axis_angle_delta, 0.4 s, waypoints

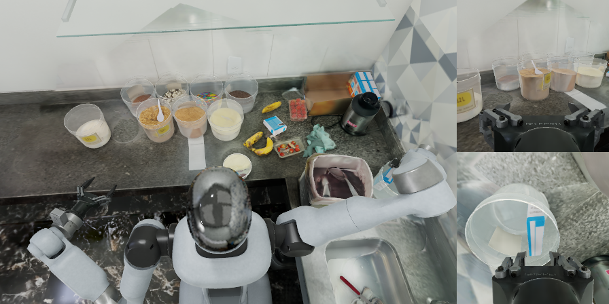R 301 -768 334, 35 -33 -88, 68 73 0, 41. L 301 462 371, 89 -38 -26, -40 -92 -1, 102. Camera -187 -7 1390, 50 -3 -86, -6 -100 0

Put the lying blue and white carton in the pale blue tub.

right position: 6.1 1.5 2.7; rotation: 0.25 -0.08 -0.97 27.5; gripper: 4.1
